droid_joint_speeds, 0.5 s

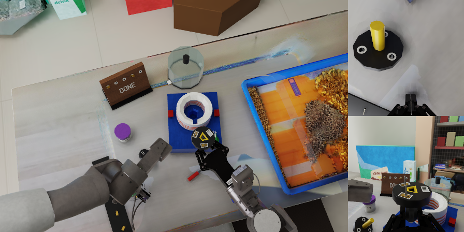R joints -38 13 -12 -118 -1 -13 -1, 374 -121 145, 95 31 1, 31 -95 0, 20. L joints -91 27 122 -107 -121 50 34, 322 84 14, 2 -5 -100, -83 -56 1, 1. Camera 160 26 985, 34 -11 -93, -31 -95 0

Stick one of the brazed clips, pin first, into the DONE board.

[0.00, 0.00, 0.00, 0.00, 0.00, 0.00, 0.00, 1.00, 0.00, -0.01, 0.00, 0.00, -0.01, 0.00, 0.02, 0.69]
